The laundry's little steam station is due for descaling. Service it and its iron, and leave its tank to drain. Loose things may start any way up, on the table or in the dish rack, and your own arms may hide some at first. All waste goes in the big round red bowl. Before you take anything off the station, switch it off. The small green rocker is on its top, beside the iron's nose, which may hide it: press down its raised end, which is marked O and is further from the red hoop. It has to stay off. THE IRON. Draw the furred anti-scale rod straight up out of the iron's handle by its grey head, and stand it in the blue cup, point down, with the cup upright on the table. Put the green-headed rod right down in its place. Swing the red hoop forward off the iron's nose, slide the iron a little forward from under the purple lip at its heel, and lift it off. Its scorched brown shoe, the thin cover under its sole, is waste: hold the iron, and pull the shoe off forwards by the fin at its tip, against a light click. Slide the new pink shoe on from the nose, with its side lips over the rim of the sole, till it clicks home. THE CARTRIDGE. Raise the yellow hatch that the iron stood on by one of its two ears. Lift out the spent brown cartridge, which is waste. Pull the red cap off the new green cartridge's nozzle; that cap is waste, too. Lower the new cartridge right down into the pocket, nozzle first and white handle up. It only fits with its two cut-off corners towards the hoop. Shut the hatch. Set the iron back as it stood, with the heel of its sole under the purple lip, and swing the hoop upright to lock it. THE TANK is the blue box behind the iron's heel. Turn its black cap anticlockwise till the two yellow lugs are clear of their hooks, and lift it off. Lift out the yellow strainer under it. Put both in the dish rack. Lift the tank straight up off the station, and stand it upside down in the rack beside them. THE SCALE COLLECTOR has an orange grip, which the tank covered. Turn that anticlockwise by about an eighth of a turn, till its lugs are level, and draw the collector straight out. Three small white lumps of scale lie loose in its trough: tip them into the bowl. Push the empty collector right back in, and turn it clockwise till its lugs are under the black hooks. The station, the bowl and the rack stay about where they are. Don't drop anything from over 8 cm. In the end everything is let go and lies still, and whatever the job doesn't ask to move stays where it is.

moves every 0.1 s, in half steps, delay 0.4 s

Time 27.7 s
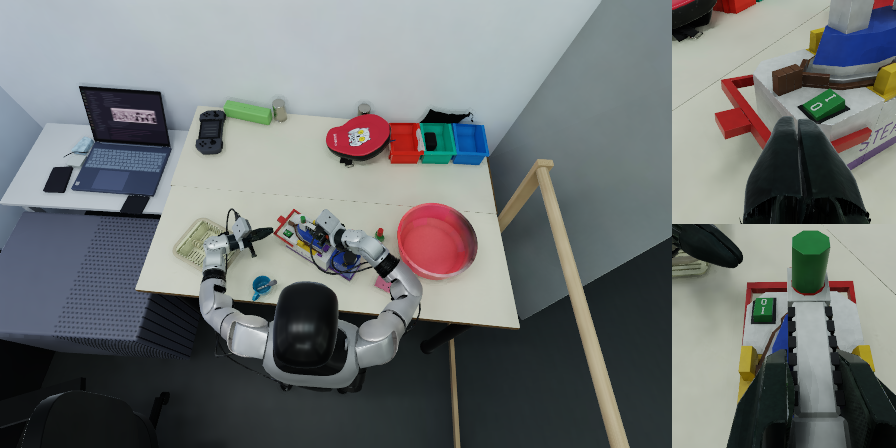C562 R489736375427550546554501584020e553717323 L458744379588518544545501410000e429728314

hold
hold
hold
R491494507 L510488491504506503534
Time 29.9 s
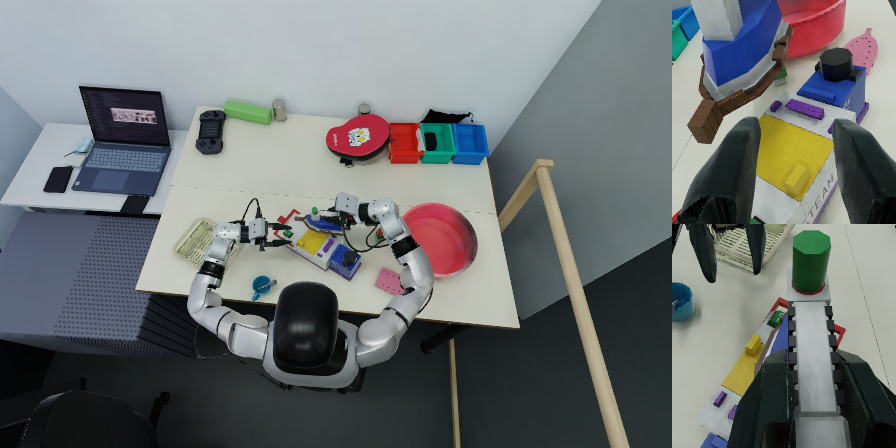C562 R500715372414550514506483598020e557702325 L476725365596524512507523403033e423720314

R502490500
R502490502
R502490502
R502492502
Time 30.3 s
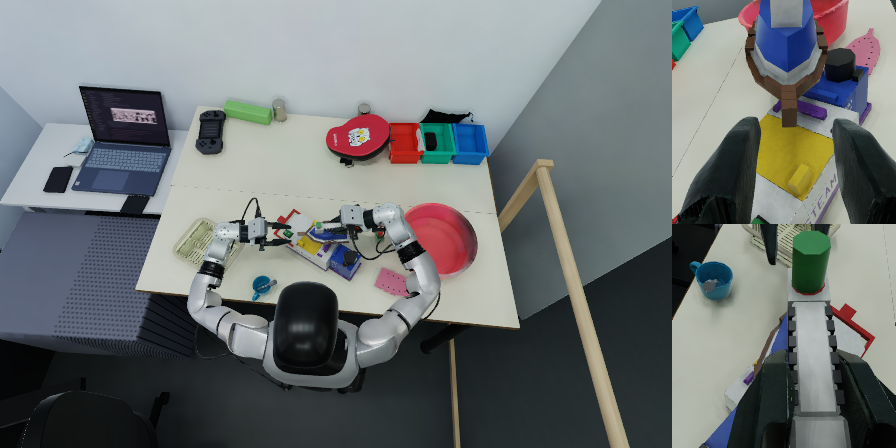C562 R502715365414551504492478597020e560702322 L475724365596523513507523403033e423720314

R500494500
hold
hold
hold
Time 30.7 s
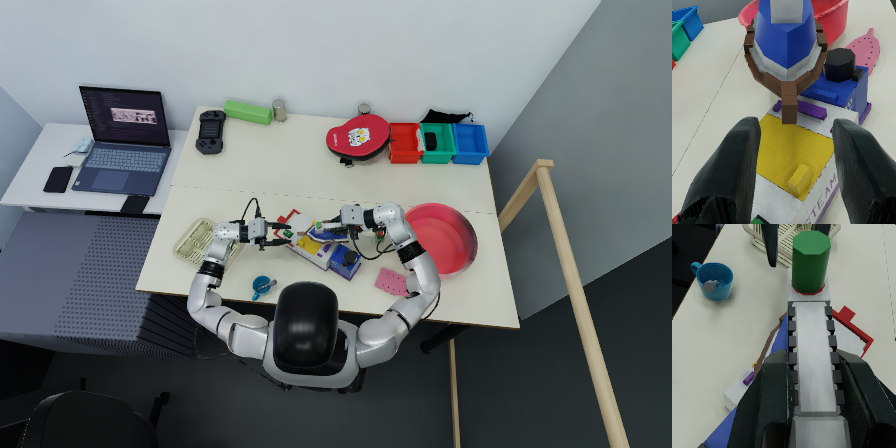C562 R502714365414550504491477597020e560702322 L475724365596523513507523403033e423720314

hold
L513502504500498502500
L523504508
L539510507499498504500
L545514508
L544514505
L540514505
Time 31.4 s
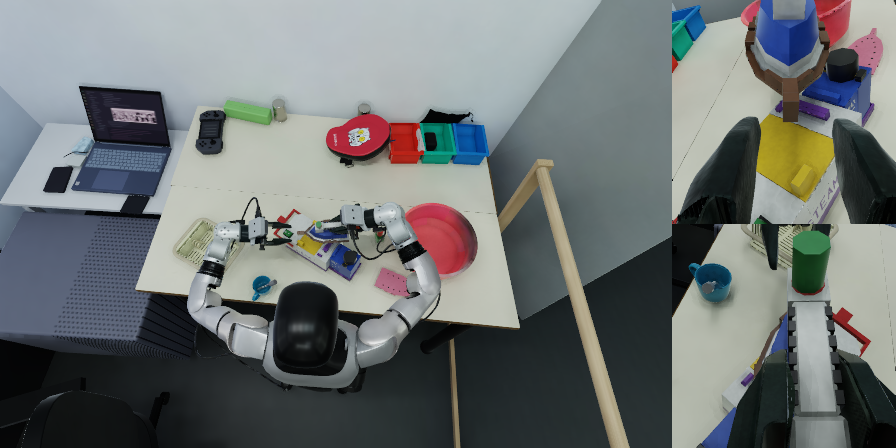C562 R502714365414550505491476597020e561702322 L477724366596523514509524403033e424720315

L524512502499500504466
L512508498500502502466
L505504497500502502480
L502502498500500502492
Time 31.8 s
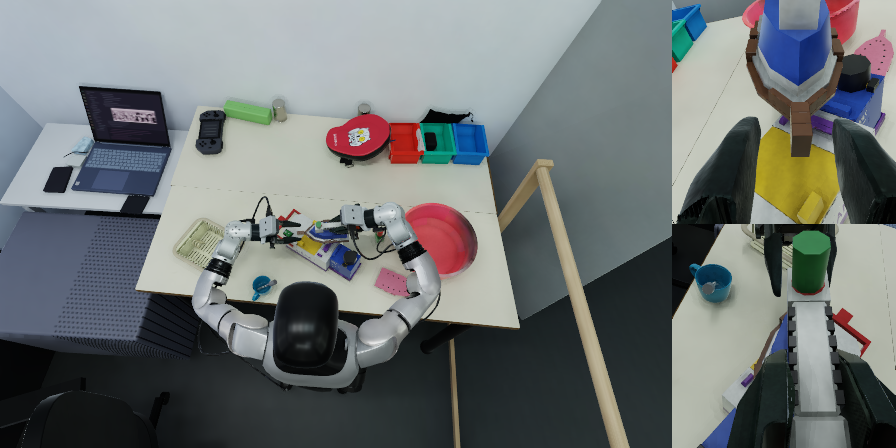C562 R502714365413550505491476597020e561702322 L484726368596524515509524403033e426721317

L502502498500500502492
L504500499500500500492
hold
hold
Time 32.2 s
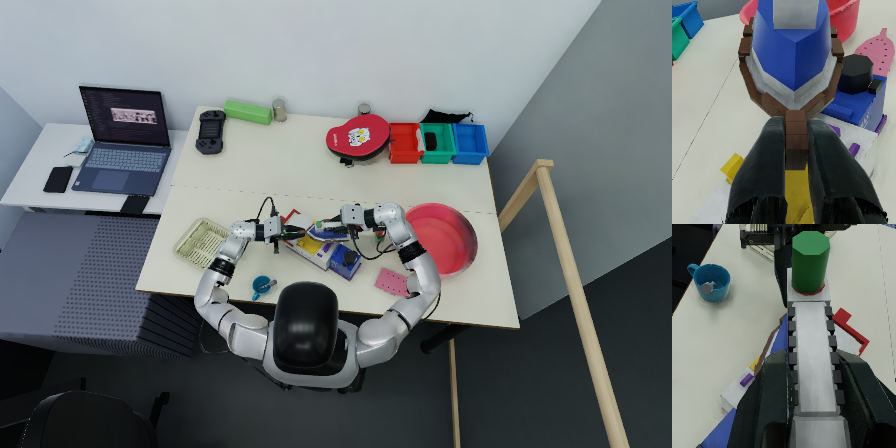C562 R502714366413550505492476597020e561702322 L485727368596525515509523403009e426721317

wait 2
L492500499
L482500499
L474500498
L468500499
L452500498
L440500496
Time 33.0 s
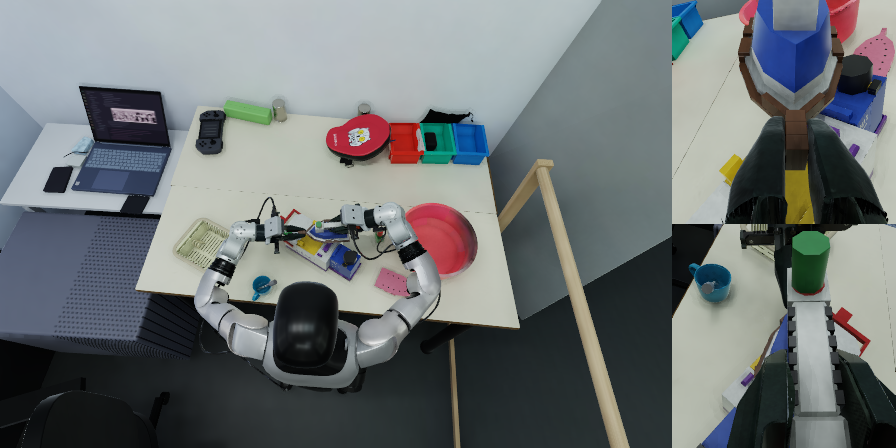C562 R502714365414550505492476597020e561702322 L485727367596525514508523403009e426721317

L434502497
L438504498
L447514501
L457522503
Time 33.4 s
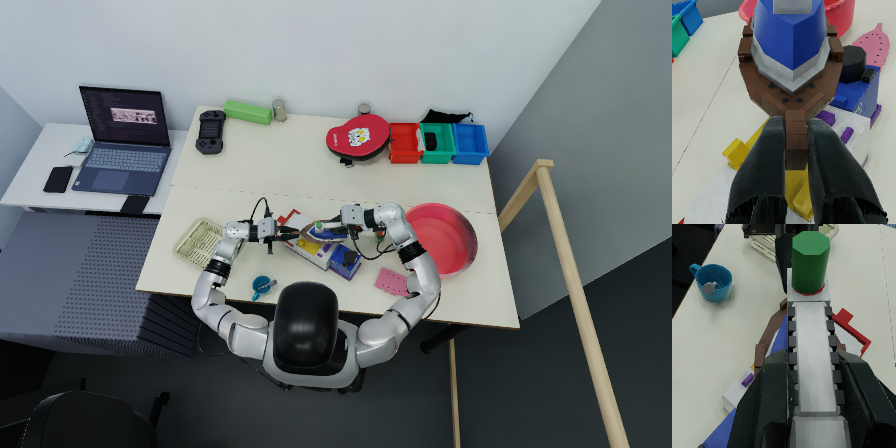C562 R502714365413550504491476597020e561702322 L479727367596526514508523403009e425721316

L473518504
L486510502
L492504499
L496500499
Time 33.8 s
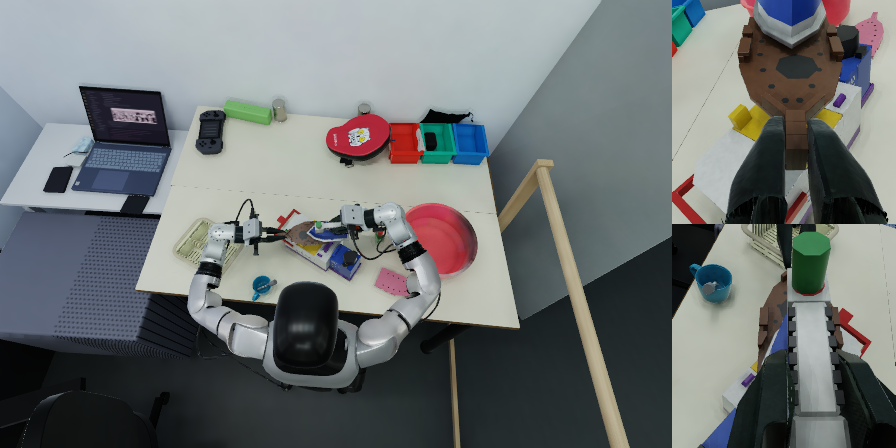C562 R502714365413550504491476597020e561702322 L470729367596525514508523403009e424721314

L496500499
L496502499
hold
hold
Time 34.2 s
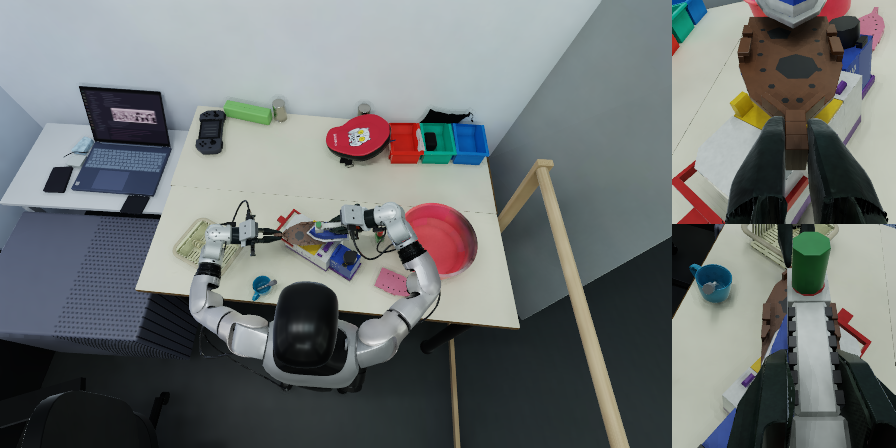C562 R502714365413550504491476597020e561702322 L468730367596525515509523403009e424721314

hold
hold
L494492509496490501492
L491486519492478501492
